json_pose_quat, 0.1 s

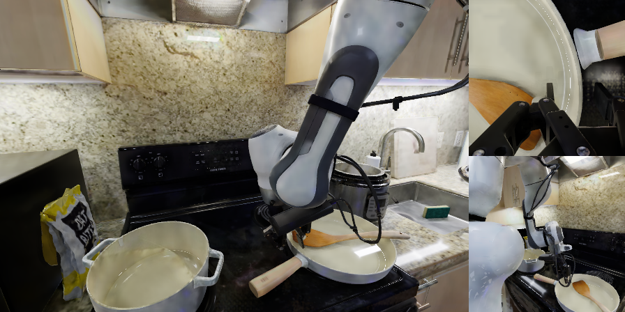R 447 29 35, -6 -27 -96, 21 94 -28, 46. Camera 99 379 424, 87 -43 -25, -45 -89 -2
{"arm": {"position": [0.447, 0.029, 0.035], "rotation": [0.015, -0.107, -0.984, 0.140], "gripper": 0.046}}

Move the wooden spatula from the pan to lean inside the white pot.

{"arm": {"position": [0.446, 0.030, 0.035], "rotation": [0.018, -0.106, -0.984, 0.142]}}
